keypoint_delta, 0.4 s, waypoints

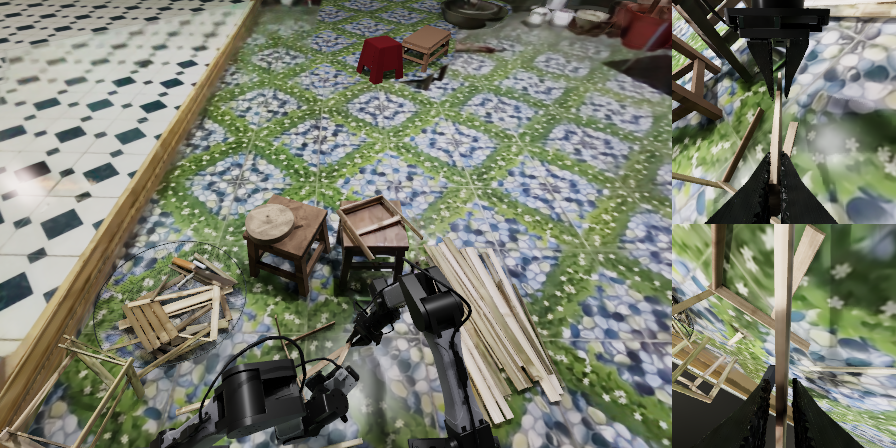R 72 1024 414, -61 75 -23, 72 41 -56, 18. L 23 963 305, 34 50 80, 71 42 -57, 7. Camera 1187, 2 74 67, 100 -2 0

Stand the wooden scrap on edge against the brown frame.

R499499501514508489488494509 L501499500527518478470486522
